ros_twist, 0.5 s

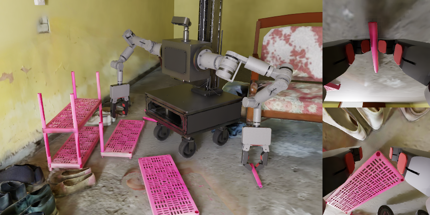R 222 -658 96, 5 -5 -100, -99 -11 -4, 106. L -163 551 17, 17 22 -96, -74 67 2, 3. Camera 1239 1547 1042, -52 -78 -34, -83 56 0

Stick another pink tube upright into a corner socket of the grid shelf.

right_twist: {linear: {x: 0.000, y: 0.000, z: 0.000}, angular: {x: 0.00, y: 0.00, z: 0.00}}
right_gripper: {position: 0.106}
left_twist: {linear: {x: -0.003, y: 0.001, z: 0.089}, angular: {x: 0.00, y: 0.00, z: 0.00}}
left_gripper: {position: 0.000}
